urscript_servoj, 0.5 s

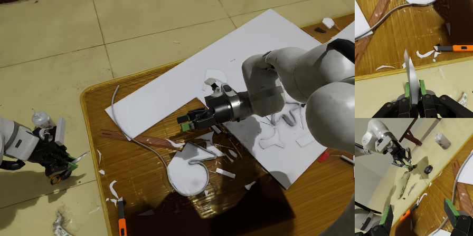R joints -5 25 0 -129 83 93 -108, 490 -57 170, 0 99 -10, 71 -7 -70, 88. L joints -88 -42 100 -130 16 122 88, 465 295 138, -15 -49 -86, -99 1 17, 18. Camera 80 67 936, 49 -14 -86, -28 -96 0
servoj([-0.0809, 0.4436, 0.0024, -2.2459, 1.4570, 1.6246, -1.8843]) # right
rq_move(0) # right
servoj([-1.5408, -0.7316, 1.7448, -2.2741, 0.2776, 2.1248, 1.5284]) # left
rq_move(201) # left

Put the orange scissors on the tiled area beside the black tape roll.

servoj([-0.0823, 0.4422, 0.0031, -2.2480, 1.4613, 1.6271, -1.8866]) # right
servoj([-1.5745, -0.4384, 1.9517, -2.5550, 0.7800, 2.5791, 1.3990]) # left
rq_move(255) # left
